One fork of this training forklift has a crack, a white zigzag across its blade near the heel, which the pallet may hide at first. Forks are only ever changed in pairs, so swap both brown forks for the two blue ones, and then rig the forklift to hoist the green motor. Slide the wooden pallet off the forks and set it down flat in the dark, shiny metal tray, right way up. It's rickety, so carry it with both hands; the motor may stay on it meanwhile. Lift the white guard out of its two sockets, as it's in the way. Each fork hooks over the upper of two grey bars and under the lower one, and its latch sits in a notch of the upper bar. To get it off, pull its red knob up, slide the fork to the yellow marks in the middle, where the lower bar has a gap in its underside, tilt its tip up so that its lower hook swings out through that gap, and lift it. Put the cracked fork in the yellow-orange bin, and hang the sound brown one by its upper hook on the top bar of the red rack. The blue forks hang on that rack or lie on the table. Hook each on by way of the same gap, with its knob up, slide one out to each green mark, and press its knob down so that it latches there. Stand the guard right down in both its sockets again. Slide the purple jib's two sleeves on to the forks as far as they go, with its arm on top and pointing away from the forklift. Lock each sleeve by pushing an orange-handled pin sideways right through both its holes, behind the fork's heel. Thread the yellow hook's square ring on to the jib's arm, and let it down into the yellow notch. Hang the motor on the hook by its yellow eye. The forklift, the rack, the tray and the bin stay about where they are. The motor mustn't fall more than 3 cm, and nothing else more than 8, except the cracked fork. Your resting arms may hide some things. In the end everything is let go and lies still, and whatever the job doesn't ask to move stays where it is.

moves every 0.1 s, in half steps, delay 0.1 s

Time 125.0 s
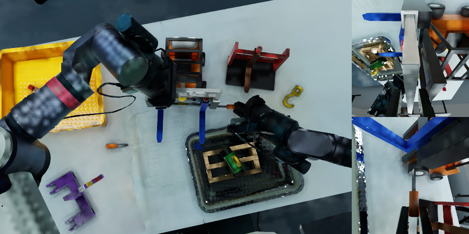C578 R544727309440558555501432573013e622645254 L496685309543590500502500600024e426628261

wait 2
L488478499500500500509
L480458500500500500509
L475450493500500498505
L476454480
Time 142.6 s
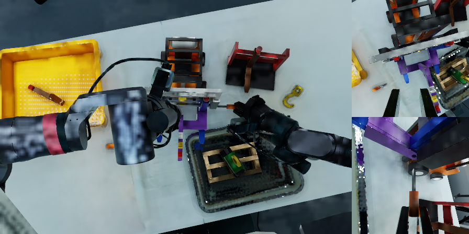C578 R544727309440558555501432573013e622645254 L487680296516593532596494471028e416616255

L487530563516502491500e486514491
L478534565518502492500e484516488
L471536567522504492500e483516486
L462536572526508495500e483516486
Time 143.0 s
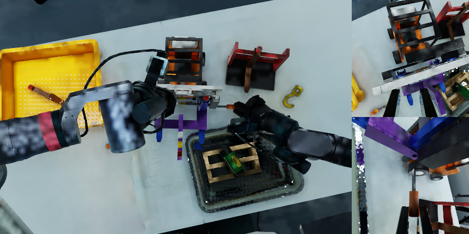C578 R544727309440558555501432573013e622645254 L486686307523588542594491467027e414618254

L453532578529508498500e481514484
L440540569528512502500e481516482
L500500500500500500500
L500500500500500500500
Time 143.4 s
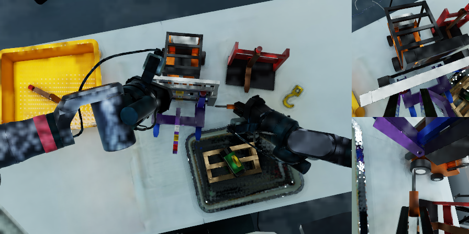C578 R544727309440558555501432573013e622645254 L485689310528584546592490463027e412619252

L500496518509506498500
L498500508
L496494507
L497494505
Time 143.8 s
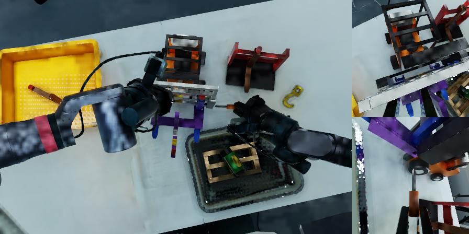C578 R544727309440558555501432573013e622645254 L485690310529584545591489461027e412619252

L497494505
L496494507
L496496507
L496496507
L495494495
L496492483
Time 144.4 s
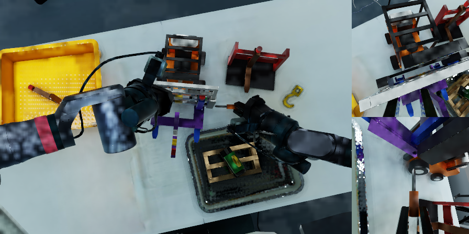C578 R544727309440558555501432573013e622645254 L485689309529584546591490461027e412619252

L496496479
L495496476
L491494476
L493496484
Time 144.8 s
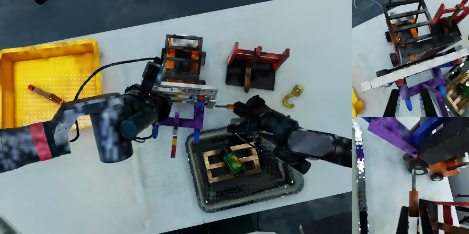C578 R544727309440558555501432573013e622645254 L485688305529584547591490461027e410618250

L490492488
L486484487
L467456481
L452430475
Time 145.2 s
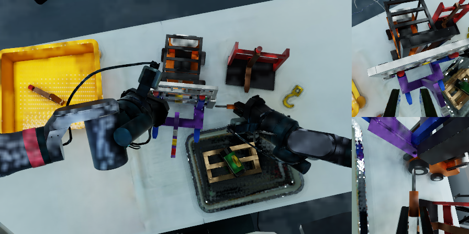C578 R544727309440558555501432573013e622645254 L482685301529584546591490461027e407615246

L443416478
L442416475
L466450489
L490484500
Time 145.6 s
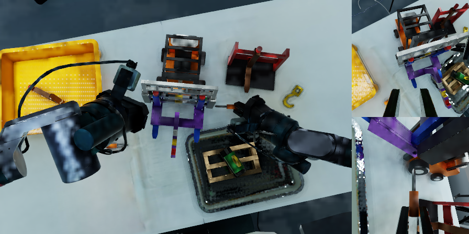C578 R544727309440558555501432573013e622645254 L472670296529584546591490461027e399606235

hold
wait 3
L499500504502500498500e498500498
L497500514505500497500e498504498
L494500527509498498500e498506500
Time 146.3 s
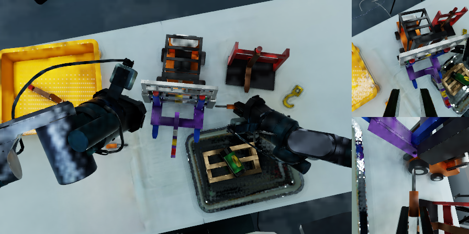C578 R544727309440558555501432573013e622645254 L471669297530583548591490461027e399605233

L489502541513498497500e498510502
L489504551517500496500e498514502
L484508558519500496500e496516501
L481510559522502494500e496518499
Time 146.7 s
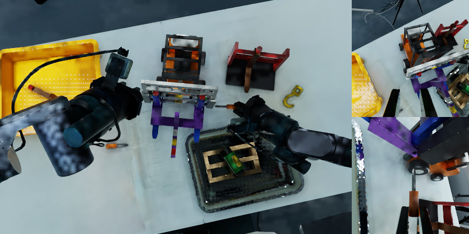C578 R544727309440558555501432573013e622645254 L469668306532576557591492460027e398607233

L475514560525504497500e494522499
L469518557524506501500e494524499
L469524549524510503500e497524497
L469532540525514505500e495526497
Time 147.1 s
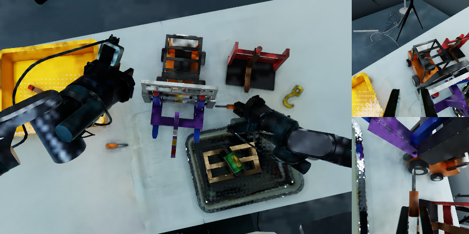C578 R544727309440558555501432573013e622645254 L465670319536563569589499454027e397612233

L467542528521516507500e495528495
L468552516518520510500e495528495
L467562501517526514500e495528493
L469574483511528517500e496528491
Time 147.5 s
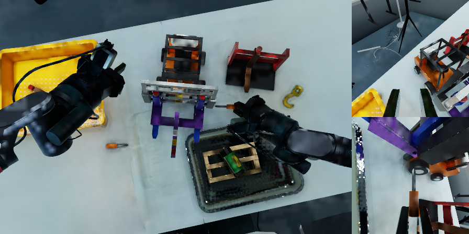C578 R544727309440558555501432573013e622645254 L459678325544552573581513442027e396617232

L468586467506530520500e496528491
L471592453502534519500e496528491
L468602438496534520500e496526489
L465604425493536521500e495526487
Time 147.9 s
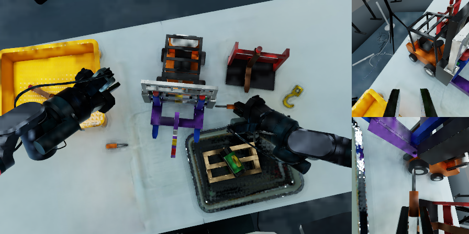C578 R544727309440558555501432573013e622645254 L453695317553556564561526426027e395622230

L463606412489536522500e495526485
L459602405483534521500e497522487
L460594401482532519500e497520487
L457584403482528517500e497518487
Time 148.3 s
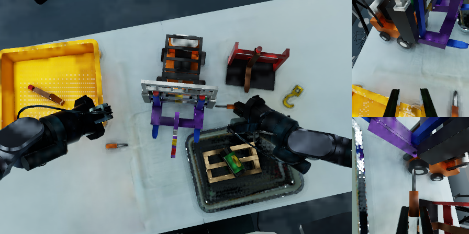C578 R544727309440558555501432573013e622645254 L445715299558569543535527410027e395627227

L458574407483526515500e498516489
L460562418483522513500e500514492
L468548430485518511500e499512494
L476534448488512508500e499508496
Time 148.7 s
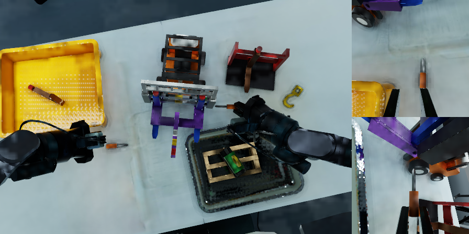C578 R544727309440558555501432573013e622645254 L437729281557579523515518403027e394630225

L486520470493506505500e500506498
L494510489e500504500
L499504496
hold
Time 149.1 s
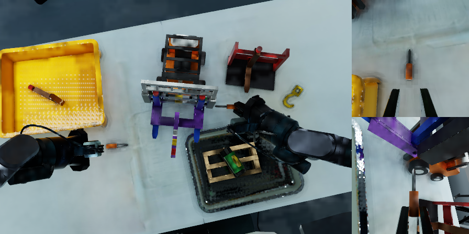C578 R544727309440558555501432573013e622645254 L435733275555581518511514402027e394631225

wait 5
L505518503e507516508
L519554514500504500500e521550525
L536580522e537576537
L537566516498502498500e535564528
L519530506e518530512
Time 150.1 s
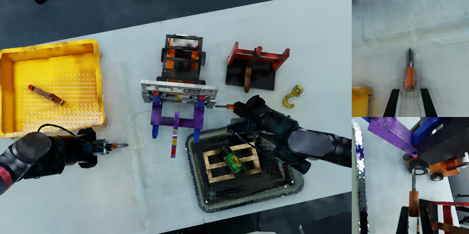C578 R544727309440558555501432573013e622645254 L439744278556581516508514401027e398640229

L503506503
L499508504e503506503
L502504502
hold
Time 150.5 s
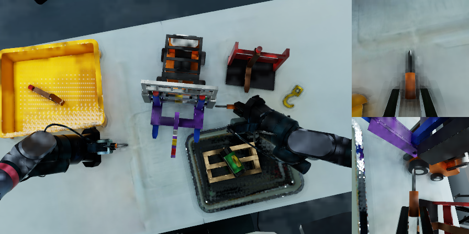C578 R544727309440558555501432573013e622645254 L440746278556581516508514401028e400643230

hold
hold
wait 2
L502504500500500500473
L502504500500500500473
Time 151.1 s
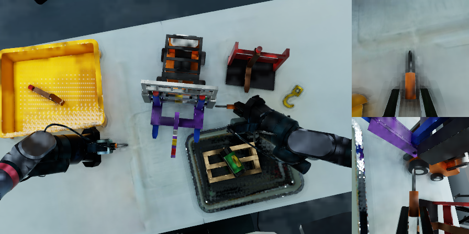C578 R544727309440558555501432573013e622645254 L440746278556581516508513401021e400643230

L500502500502500500487
L500502500502500500488
L498502500500500502488
L497482497
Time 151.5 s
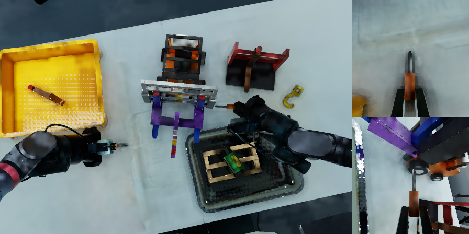C578 R544727309440558555501432573013e622645254 L440746279557581516508514401014e400642230

L497464497
L491448504
L489442506
L494452511
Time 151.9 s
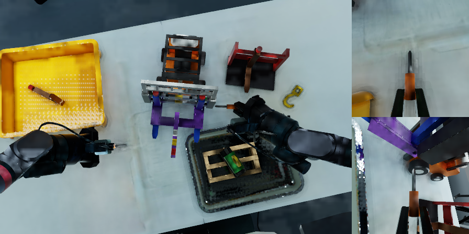C578 R544727309440558555501432573013e622645254 L440739278556581515508513401014e398637230

L499466514
L514464532
L521454547
L517468534
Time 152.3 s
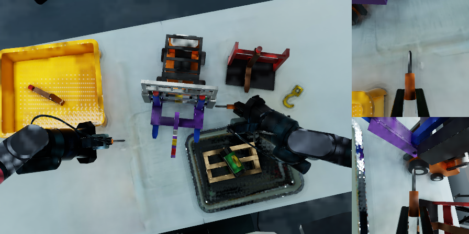C578 R544727309440558555501432573013e622645254 L441731282556582515508513401014e396631230

L508488512
hold
hold
hold
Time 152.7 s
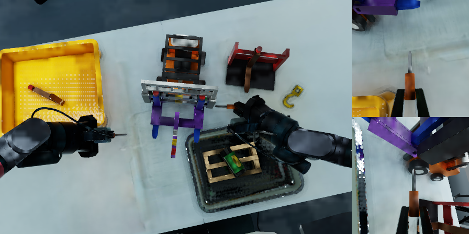C578 R544727309440558555501432573013e622645254 L442728285556581516508514401014e397630232

L505498507502502498490e502506500
L515500524511508496490e505516505
L529502545522514494490e512530511
L542500560528518492490e518544512
L550496570535518491490e522554511
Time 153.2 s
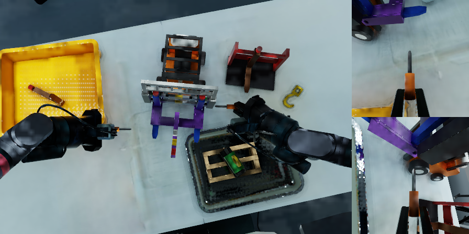C578 R544727309440558555501432573013e622645254 L446728292560578520500525403014e399634234

L548498572539516490490e525560507
L543498568539512490490e528564504
L534500562535506491490e529564498
L521502554532504493490e528560494
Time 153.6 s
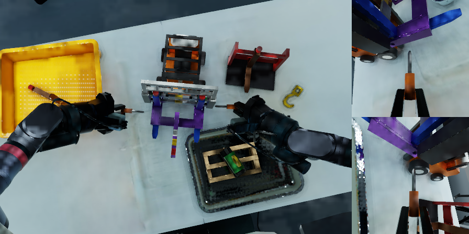C578 R544727309440558555501432573013e622645254 L456727307567566534491552415014e404646235

L510506541528500494490e526552491
L502508527520496494490e519538490
L501506515509496496490e511522494
L501502506e505508497
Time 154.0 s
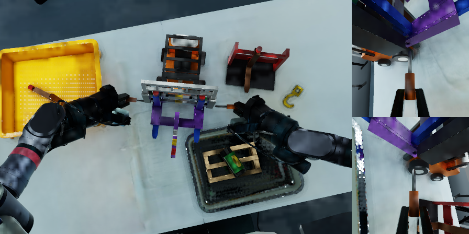C578 R544727309440558555501432573013e622645254 L458727315570556545493567426014e409655234

hold
hold
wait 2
R490500500500502500490 L504500499
R482500500500506502490 L509500498502498500490
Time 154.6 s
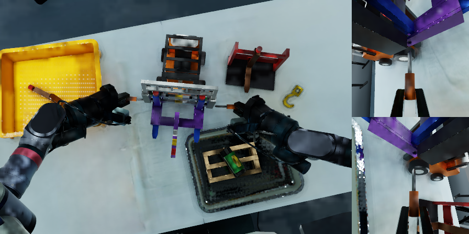C578 R544728309440558555501432573013e622646254 L458727315570556545494568427014e409656234

R484498499 L507500497
R486498497 L503500497
R486500499500502500490 L502500500502498502490
R482500498500504500490 L504500499
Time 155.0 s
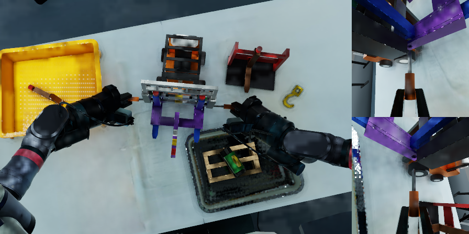C578 R541728309441558557504432573013e621646256 L460727315569555547494568427014e409656233

R484498499
R486498499500502502490
R487498501
R488500499500502500490
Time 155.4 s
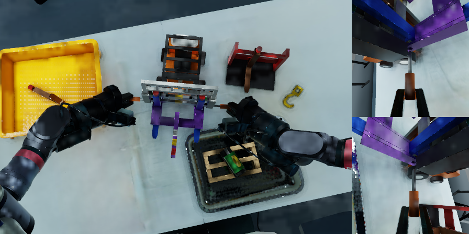C578 R538728309443558558506432573013e619648257 L461727315569555547494569428014e409656233

R492500498
R494500499 L502500500
L506500501
L508500500
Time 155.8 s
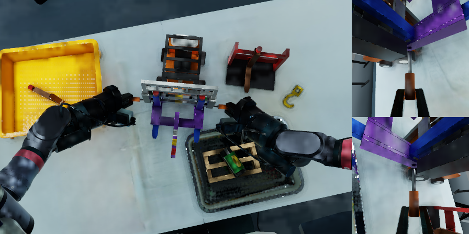C578 R537728309443558558506432573013e618648258 L461727315568556547494568427014e409656233

R498500500 L508498502
R496498501 L508498502
R494498501 L508498502
R494498501 L508498502
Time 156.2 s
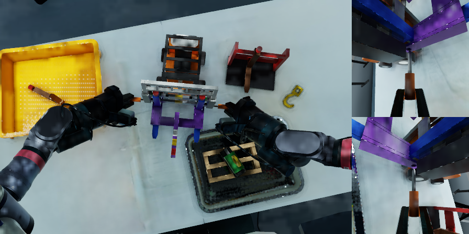C578 R537728309443558558506432573013e618648258 L461728315568556547494568427014e409656233

R494500499 L508498502
R494500499 L510498502
R494500501 L510498502
R494498501 L510498500
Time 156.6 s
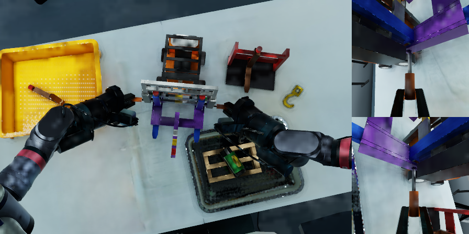C578 R536728309443558558506432573013e618649258 L462728315568556547494568427014e409656233

R496500501 L508498500
R496500501 L506498501
R494500501 L506498501
R496500501 L506498501
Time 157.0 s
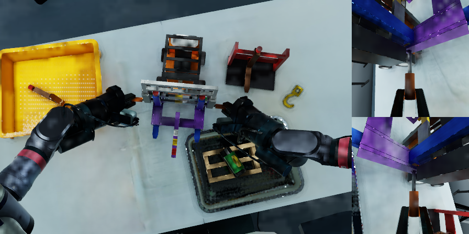C578 R535728309443558558506432573013e617649259 L463728315568556547494569427014e409656233

R494500501 L506498501
L506498501
hold
hold
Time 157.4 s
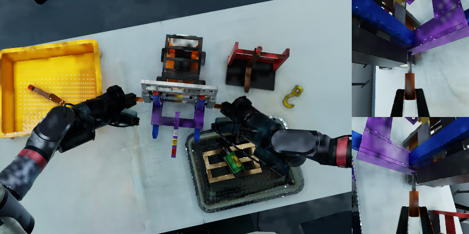C578 R534728309443558558506432573013e617649259 L463727315568556547494569428014e409656233

hold
hold
R492500500 L508500500
R485500501 L515500499
R483500503 L516500499
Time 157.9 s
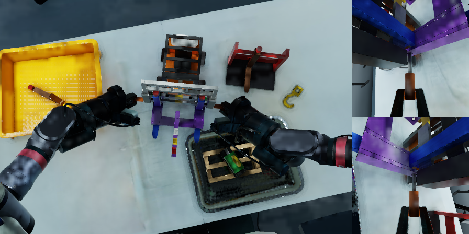C578 R533728309443558558506432573013e616650260 L464727315568556547494569427014e409656233

R485500501 L513500499
R485500501 L508500500
R487500501 L508500500
R487500501 L508500500
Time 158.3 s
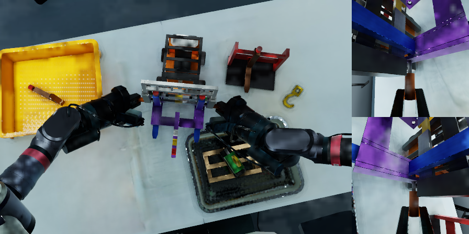C578 R529728309443558558506432573013e614651261 L467727315569555547494569427014e409656234

R493500503 L506500499
R494500501 L504500499
R494500501 L504500501
R491500502 L506500501
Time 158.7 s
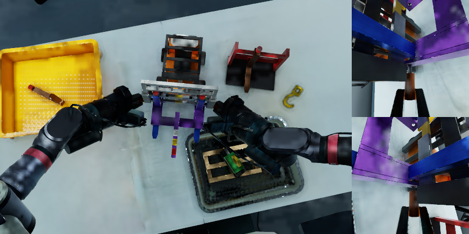C578 R528728310443558558506432573013e613651262 L468727315569555547494569427014e410656234

R491500502 L506500499
R494500501
R496500501 L502500500
R496500501 L502500500
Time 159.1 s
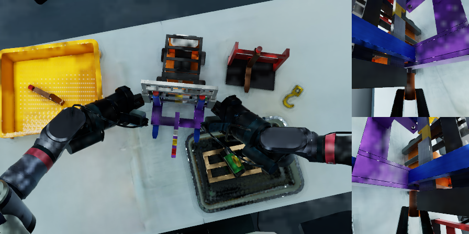C578 R526728310443558558506432573013e612652263 L470727315569555547494569427014e410656234

R496500501 L504500501
L502500500
L502500500
L504500501
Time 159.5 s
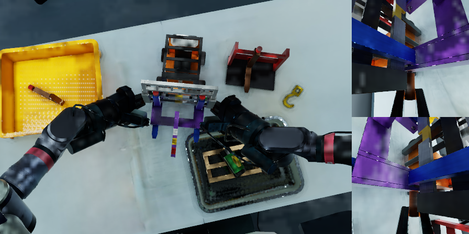C578 R526728310443558558506432573013e612652263 L470727315569555547494569427014e410656234

L504500501
L504500501
L504500501
L504500501
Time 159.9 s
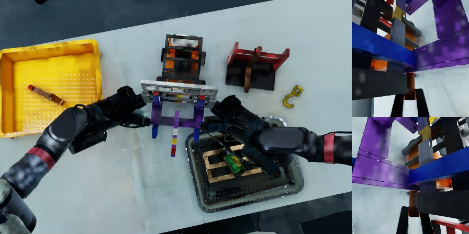C578 R526728310443558558506432573013e612652263 L471727315569556547494568427014e410656235

L506498499
L508498500
L506498499
L506498499
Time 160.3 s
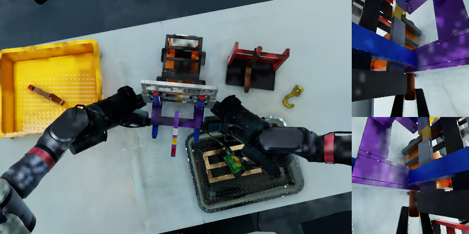C578 R526728310443558558506432573013e612652263 L471728315568556547494568427014e410656235

L506498499
L506498499
L506498499
L506498499
L506498499
L506498499
R498500502500500500514 L506498499500500498514
R498500502500500500506 L506498499500500498506
L506498499
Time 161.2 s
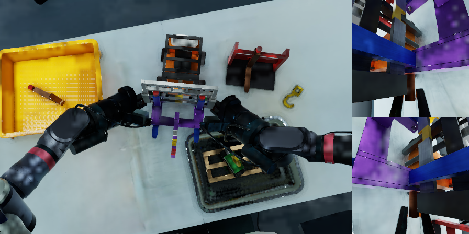C578 R526728310443558558506432573018e612652263 L472728315568556547495568427019e410656235

R498496502 L504496501
R498498502 L504498501
L504498499
L502496498
R509494496 L492494498
R518490492 L480490496
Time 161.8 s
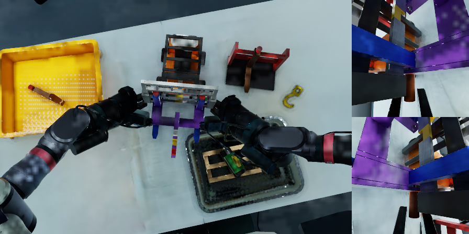C578 R526728310443558558506432573019e612652263 L472728314568556548495569427019e410656234

R516494493 L482492496
R513496495500502500508 L484494497500500500509
R512492492500502500508 L487492495500500500509
R530462476 L465460482502500502505
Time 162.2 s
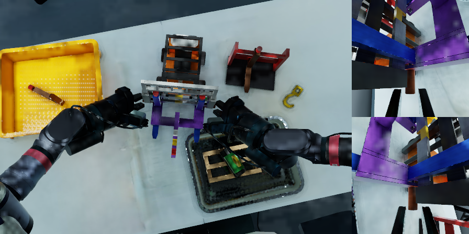C578 R528726309443557559507432573024e615650261 L469726313569555547495569427025e408654233

R543434460 L447434468
R532458474 L457456481
R512490492 L485490495
R504500499
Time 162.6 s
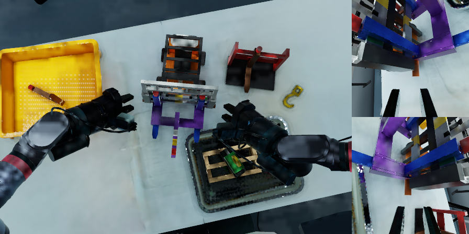C578 R533717303443557559507432573026e620642259 L463717310568556547494569428028e401647229

hold
R504500501
hold
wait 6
R520472504500500500521
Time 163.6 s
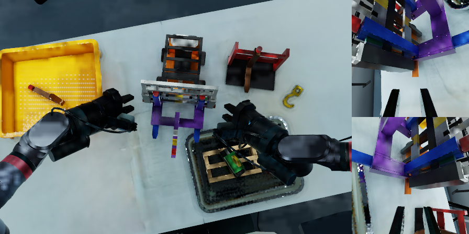C578 R534717304443558559507432573026e621641259 L463718309568556547494569428028e401647229

R541444511500500500521
R538442522500500500511
R525452526
R510472519
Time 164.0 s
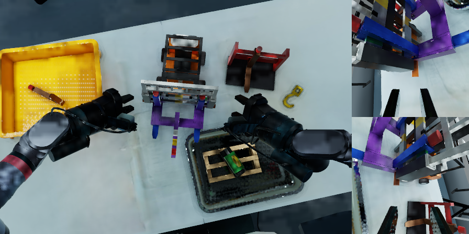C578 R540708306443558559507433574047e624631259 L463718309568556547494569428028e401647229

R503490507
hold
hold
R501504504e500502500
R508512512498500502500e500504500
